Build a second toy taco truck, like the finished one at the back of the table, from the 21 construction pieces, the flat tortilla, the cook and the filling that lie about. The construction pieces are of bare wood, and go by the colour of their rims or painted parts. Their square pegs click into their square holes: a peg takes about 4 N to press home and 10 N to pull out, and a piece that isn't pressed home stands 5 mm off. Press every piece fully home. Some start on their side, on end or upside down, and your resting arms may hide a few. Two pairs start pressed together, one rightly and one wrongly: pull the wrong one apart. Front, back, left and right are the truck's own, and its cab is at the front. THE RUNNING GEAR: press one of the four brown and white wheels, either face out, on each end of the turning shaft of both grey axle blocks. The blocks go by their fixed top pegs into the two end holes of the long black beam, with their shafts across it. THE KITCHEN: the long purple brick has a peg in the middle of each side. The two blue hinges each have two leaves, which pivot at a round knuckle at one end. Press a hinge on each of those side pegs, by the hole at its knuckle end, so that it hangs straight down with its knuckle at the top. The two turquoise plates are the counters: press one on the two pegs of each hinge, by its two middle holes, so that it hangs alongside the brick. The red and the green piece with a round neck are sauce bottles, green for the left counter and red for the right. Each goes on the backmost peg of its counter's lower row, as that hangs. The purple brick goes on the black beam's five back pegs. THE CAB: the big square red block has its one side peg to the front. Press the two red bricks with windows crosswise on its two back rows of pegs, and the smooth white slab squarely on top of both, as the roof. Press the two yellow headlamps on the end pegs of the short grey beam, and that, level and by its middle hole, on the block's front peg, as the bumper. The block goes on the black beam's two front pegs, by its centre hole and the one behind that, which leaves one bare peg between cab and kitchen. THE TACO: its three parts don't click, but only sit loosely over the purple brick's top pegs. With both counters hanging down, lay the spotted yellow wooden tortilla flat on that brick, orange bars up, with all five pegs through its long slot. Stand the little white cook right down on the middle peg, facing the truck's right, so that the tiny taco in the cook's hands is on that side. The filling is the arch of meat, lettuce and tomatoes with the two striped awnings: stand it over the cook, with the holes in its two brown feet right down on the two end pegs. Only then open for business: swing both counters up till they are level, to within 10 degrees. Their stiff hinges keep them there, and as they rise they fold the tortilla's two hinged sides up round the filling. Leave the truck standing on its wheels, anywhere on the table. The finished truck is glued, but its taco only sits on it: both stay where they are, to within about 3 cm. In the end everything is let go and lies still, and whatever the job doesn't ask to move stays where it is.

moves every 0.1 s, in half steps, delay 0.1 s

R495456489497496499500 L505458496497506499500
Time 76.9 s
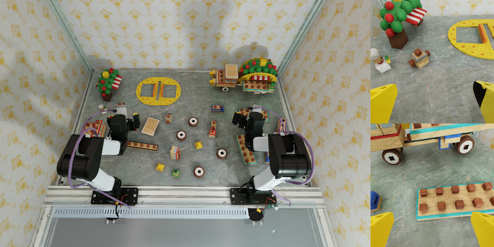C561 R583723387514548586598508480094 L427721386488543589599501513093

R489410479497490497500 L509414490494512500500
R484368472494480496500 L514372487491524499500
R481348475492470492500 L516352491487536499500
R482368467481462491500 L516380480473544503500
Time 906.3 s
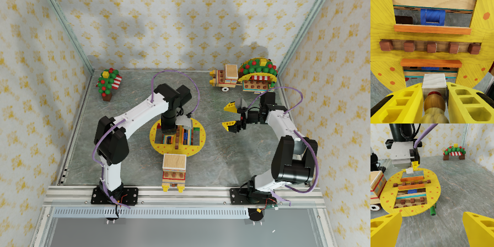C561 R544689365405526520521503598074 L485703354495600495504495400025

L502464488507516495490
L496466491506510498490
L492470491506504498490
L492470492506502498490
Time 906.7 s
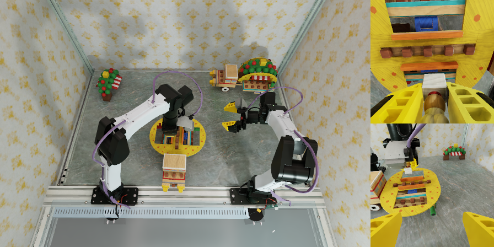C561 R544689365405526520521503598074 L486702354496600496497496400025

L492472491506502498490
L492472491506502498490
L492472492506502498490
L493476494
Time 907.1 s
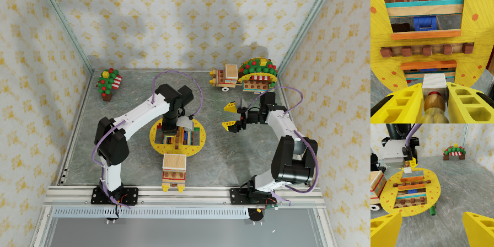C561 R544689365405526520521503598074 L486701353496600496496496400025

L497486497
L500496500
hold
hold
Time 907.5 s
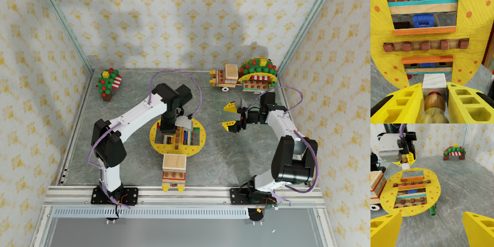C561 R544689365405526520521503598074 L485698352497600498495498400025

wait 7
L512506508
L524510516
L534516523
L535524522
L532528519493498505490
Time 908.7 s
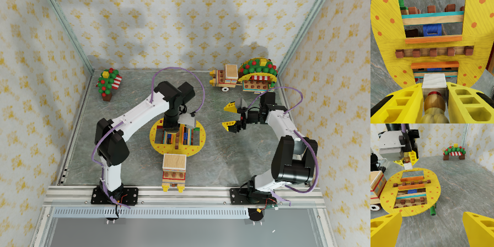C561 R544689365405526520521503598074 L489697356499600501494501400025

L529524516495498504490
L519520509495496504490
L508526503495496504490
L500530500493496505490
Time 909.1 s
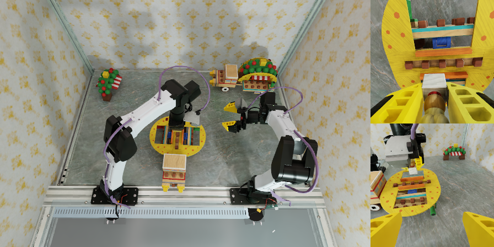C561 R544689365405526520521503598074 L494699359499600501493501400025

L499536498493494505490
L499542498493494505490
L497546499493494505490
L500548500495494504490
